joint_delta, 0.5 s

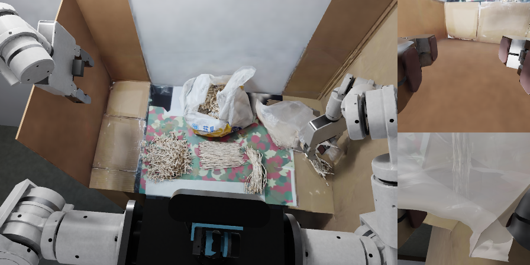R joints 35 109 61 94 32 48 -57, 402 -427 82, -11 -17 -98, 45 -88 11, 31. L joints 121 -54 -138 -101 -120 73 41, 466 414 405, 31 2 -95, -95 1 -31, 102. Camera -27 34 1266, 38 1 -93, 8 -100 2

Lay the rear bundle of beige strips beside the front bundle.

R500461537491439476541546 L499498498500499500498500
